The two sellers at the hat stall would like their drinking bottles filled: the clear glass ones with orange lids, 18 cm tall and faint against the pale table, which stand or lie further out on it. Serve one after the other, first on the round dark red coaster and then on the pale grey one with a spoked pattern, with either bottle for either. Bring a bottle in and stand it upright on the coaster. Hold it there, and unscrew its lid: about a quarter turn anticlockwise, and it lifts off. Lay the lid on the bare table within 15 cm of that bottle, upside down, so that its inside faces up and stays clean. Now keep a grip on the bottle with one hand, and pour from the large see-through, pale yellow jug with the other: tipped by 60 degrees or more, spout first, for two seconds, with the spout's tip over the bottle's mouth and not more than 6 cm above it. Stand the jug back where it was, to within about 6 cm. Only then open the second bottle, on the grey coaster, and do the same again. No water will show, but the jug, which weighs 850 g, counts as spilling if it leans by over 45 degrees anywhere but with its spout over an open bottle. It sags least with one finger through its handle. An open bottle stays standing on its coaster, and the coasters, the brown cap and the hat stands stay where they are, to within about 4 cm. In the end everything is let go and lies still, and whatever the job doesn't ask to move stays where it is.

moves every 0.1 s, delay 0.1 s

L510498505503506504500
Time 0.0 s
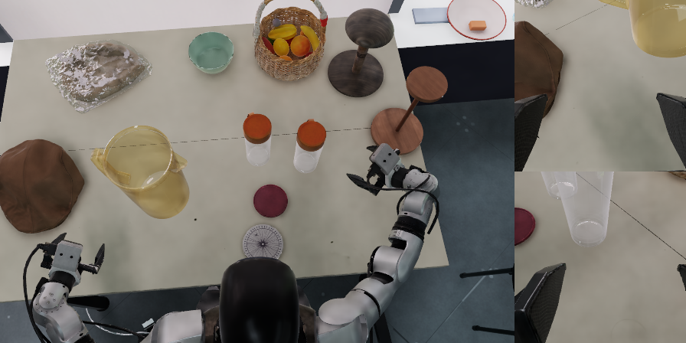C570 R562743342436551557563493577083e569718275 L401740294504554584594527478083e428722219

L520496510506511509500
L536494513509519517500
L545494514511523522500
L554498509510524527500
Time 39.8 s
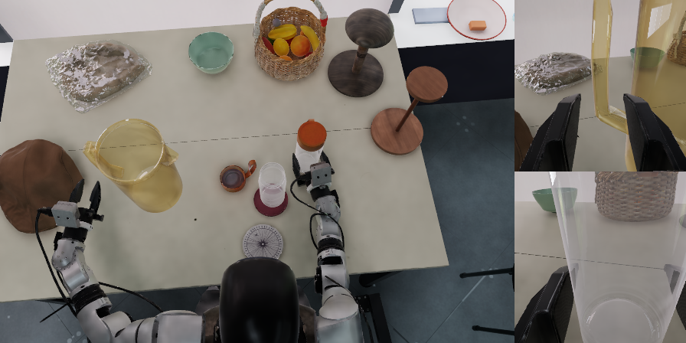C570 R532759357474501597597502526064e542741270 L403731326513500599599499487032e425727243

R500492500 L499494484497503510500
R500486500501499499490 L501488473496505519500
R499480500501498500490 L501483466496506525500
R500472494503490500490 L510479465498506532540
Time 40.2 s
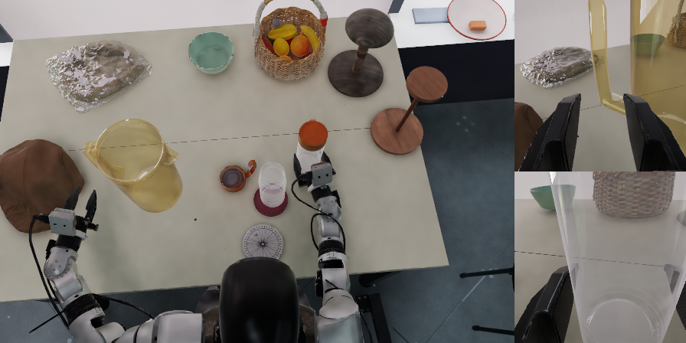C570 R533759356475504597597502525064e543742268 L402730319515509599598512484032e424724236

R502466489504484500490 L517475468502505535540
R503460478504476501490 L530475476506504537535
R501456469503471502490 L537475482509503537516
R501457457503471503490 L548479491510503537506
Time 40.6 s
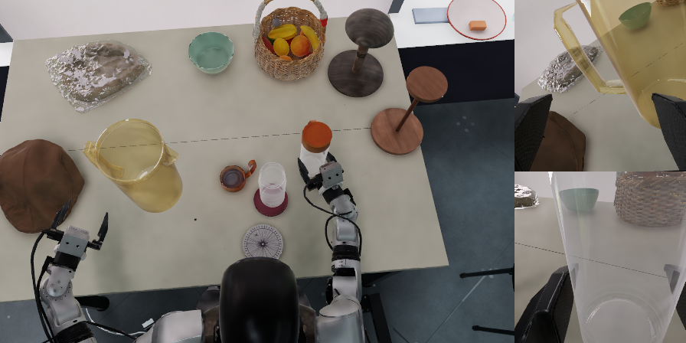C570 R534751350455505589589501545064e550743263 L409724308516517597584549478078e424717223

R500459450503474503490 L553482497511503537500
R494467444503475504490 L556486502512505536500
R489471442504476503490 L555490503512505535500
R481475443504475503490 L553494503512507534500
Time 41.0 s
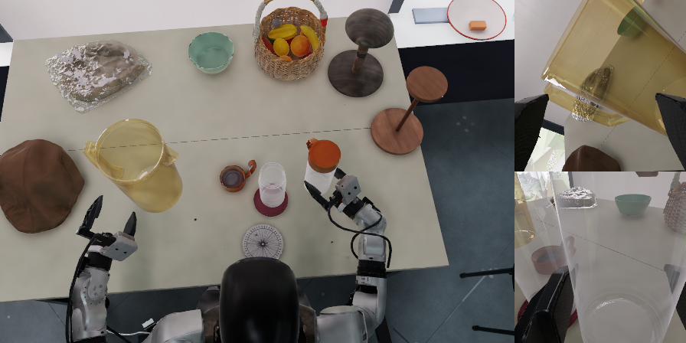C570 R534742332429504570570503571064e560742254 L428717308516510598554583483081e427716217

R477478445504475503490 L550496503511508534500
R470483449504476503490 L545497502512511533500
R465489452503477502490 L542497501513513531500
R458500459503481501490 L538498500514515529500
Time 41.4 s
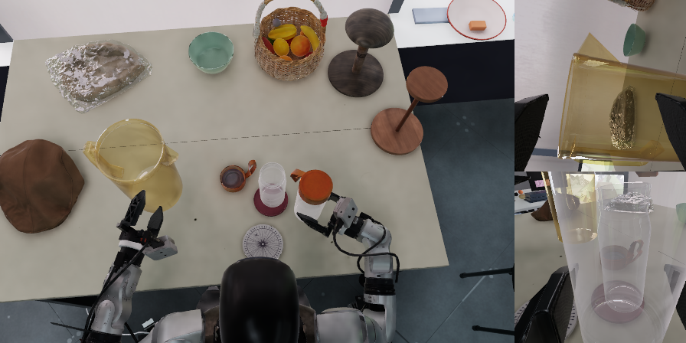C570 R525738313412502547547503588064e563741245 L446715310526504596515599492081e425715219

R455510464502484501490 L537498498515516528500
R457524472502487501490 L534499496516517526500
R459532477502487500490 L531499495518518525500
R469533484502489500490 L528500494519519523500e497503514
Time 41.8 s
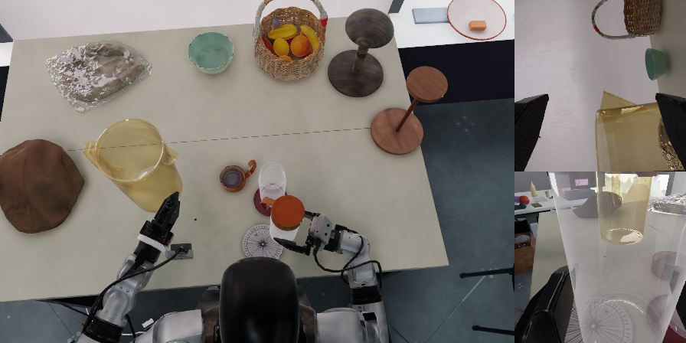C570 R510743301404500529529503596064e560743242 L460712310546498589481598512081e422713225

R478530489501491500490 L525500493521519521500e497505515
R487520494501494500490 L523502491522519518500
R491514496501496500490 L522504491523519517500
R495506497 L521504490525518514500
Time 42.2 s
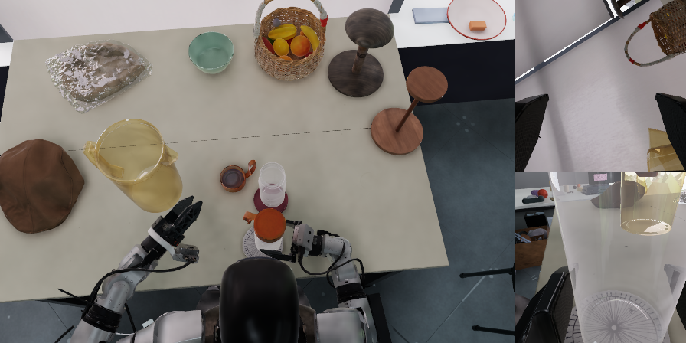C570 R502753298402501519519502598064e555746243 L470709308568489573466583545081e421714231

R498501498 L520505490527517512500
L520507491528516511500
R500498500 L519508492529514511500
R500498500 L520510492528514512500
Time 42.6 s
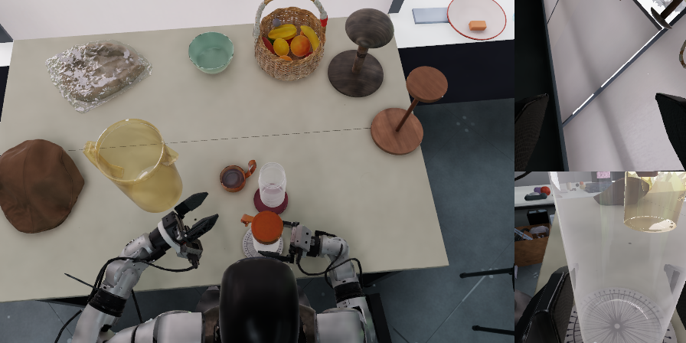C570 R501754297402501518518502598064e554746244 L478708304584478549469555577081e421718238

R500498500 L520511492528514512500
R500497500 L520512493526516515500
R500498500 L520514494524516518500
R500498500 L519515494519518522500
